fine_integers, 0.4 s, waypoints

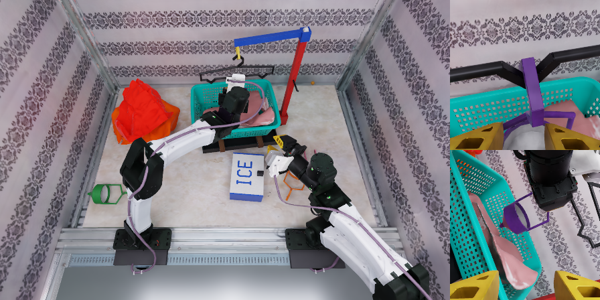R 254 -149 259, 80 59 -10, 37 -36 86, 34. L 466 -28 274, 96 -9 -28, -11 -99 -3, 26. Camera -164 -4 945, 50 2 -87, 0 -100 -2
25369,-14921,25885,14395,15915,19024,3436,46629,-2778,27372,24763,-1645,18667,2558

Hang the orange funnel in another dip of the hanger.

24017,-16466,20192,13941,19125,14308,3342,40071,-2213,31614,23743,-2149,18598,2506
